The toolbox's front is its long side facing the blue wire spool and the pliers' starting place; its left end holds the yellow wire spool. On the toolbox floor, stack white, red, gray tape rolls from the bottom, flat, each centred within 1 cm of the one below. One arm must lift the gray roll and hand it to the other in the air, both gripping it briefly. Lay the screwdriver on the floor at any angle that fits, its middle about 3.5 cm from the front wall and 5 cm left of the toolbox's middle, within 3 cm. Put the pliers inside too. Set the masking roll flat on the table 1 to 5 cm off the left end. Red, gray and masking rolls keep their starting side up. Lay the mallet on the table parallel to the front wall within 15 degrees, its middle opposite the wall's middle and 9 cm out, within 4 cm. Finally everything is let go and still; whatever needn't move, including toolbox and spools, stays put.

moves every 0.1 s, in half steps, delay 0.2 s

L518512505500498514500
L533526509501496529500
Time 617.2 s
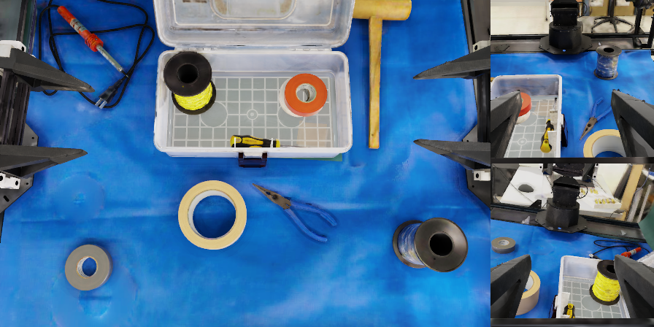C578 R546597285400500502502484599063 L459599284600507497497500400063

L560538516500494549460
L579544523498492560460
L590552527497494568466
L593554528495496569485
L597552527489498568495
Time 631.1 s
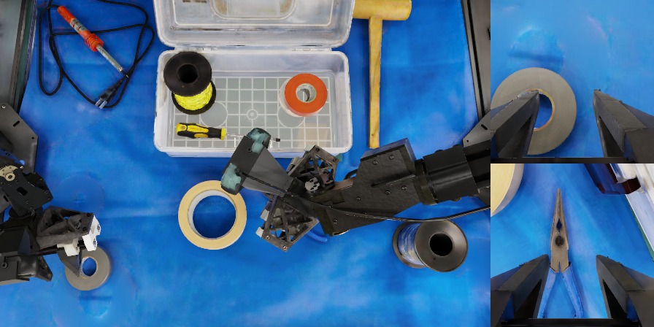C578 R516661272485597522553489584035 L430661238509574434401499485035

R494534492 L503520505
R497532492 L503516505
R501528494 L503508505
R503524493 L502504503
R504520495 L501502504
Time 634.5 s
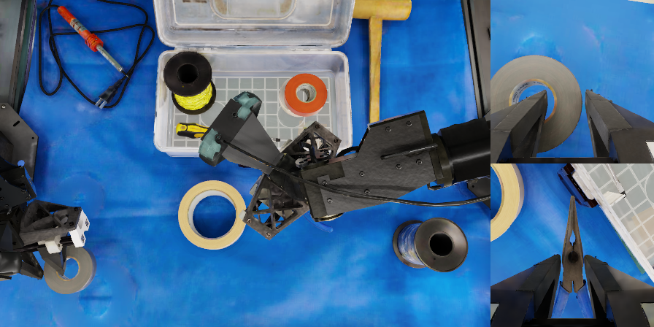C578 R510641282490597523566489575016 L429651239509575434401498485023

R446522643498538504490 L515490497
R452518626499534506490 L515492497
R462508595499524506490 L512494499
R469502575499518506490 L507498500
R480494545499512506490 L504500499
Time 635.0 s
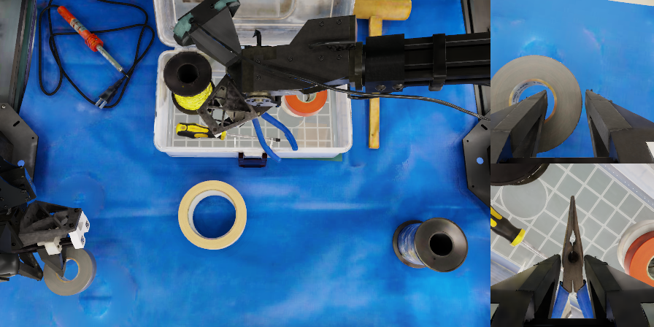C578 R501648311496597524583490554016 L430650239510574434401500485023

R487488524499506506490
R491484511
R491484509
R491484509
R491484509
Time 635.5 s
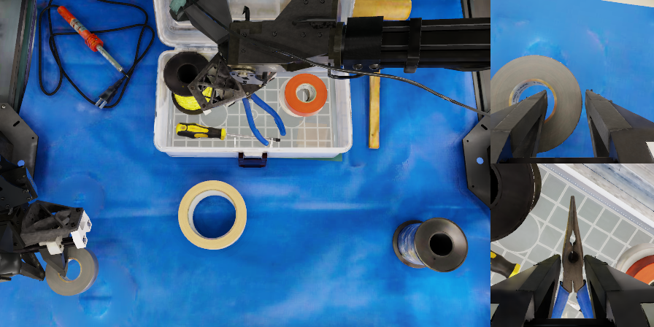C578 R499649316497597524586490551016 L431650239510574434401500485023

R494486509
R497492507
R499494506
R500494503
R499496498
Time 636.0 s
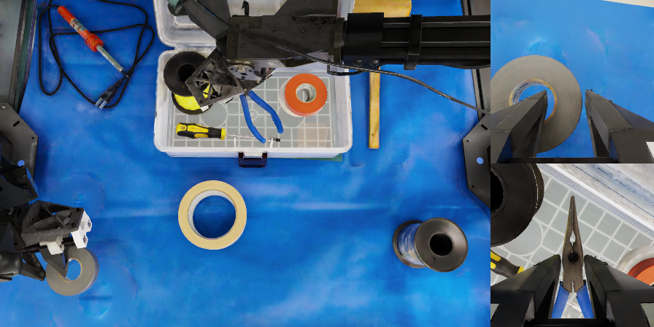C578 R498648317496597524586492550016 L431650239510574434401500484023

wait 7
R500520500
R501544502
R501562502
R504576502500498497490
R507580503
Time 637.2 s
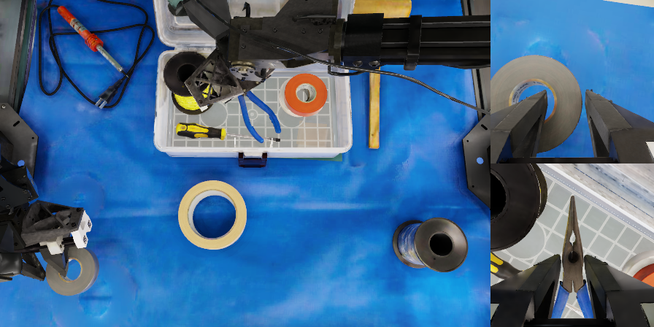C578 R497651317493597524586494550016 L431650239510574434401500484023

R508576504
R508564504
R510556503498502494490
R510540503498502494490
R510530503
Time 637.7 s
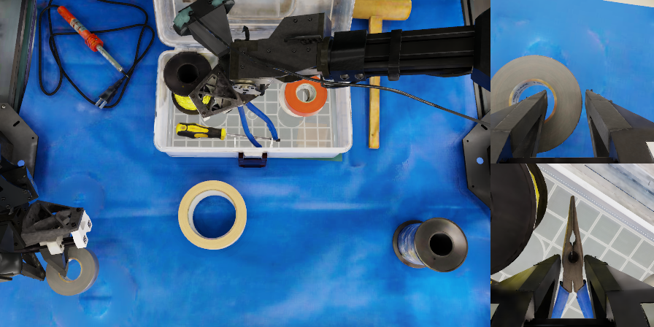C578 R497661317492597524585494552016 L431650239510574434401500484023

R511526505
R511524505
R511522505
R508516501
R506510501
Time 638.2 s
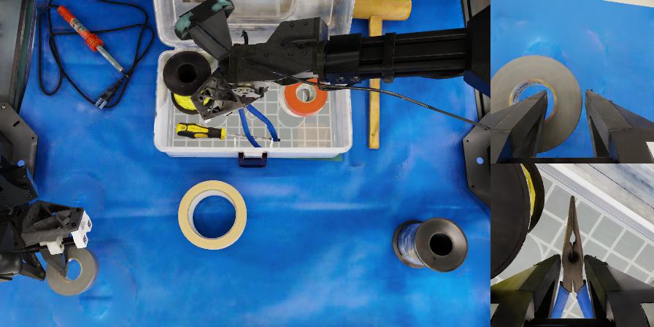C578 R497664317494597524586493551016 L431650239510574434401500484023

R503506500
R503506498
R503506498
R503506498
R502504499
R504506499
R503506500
R502504499
R502504499502500499514
R503506500502500499509
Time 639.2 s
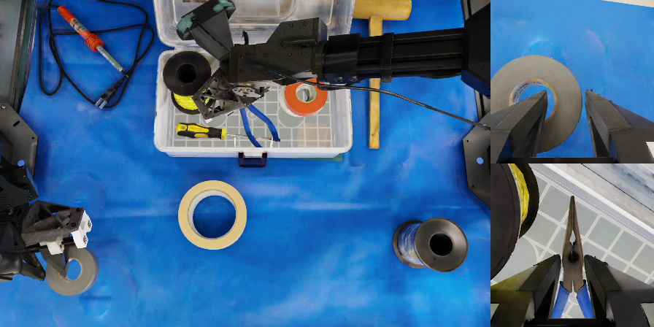C578 R498665317494597524586493551016 L431650239510574434401500484023

R503506498500500497506
R500504497
hold
R498496497
R498480494501498504500 L526490513500490500490
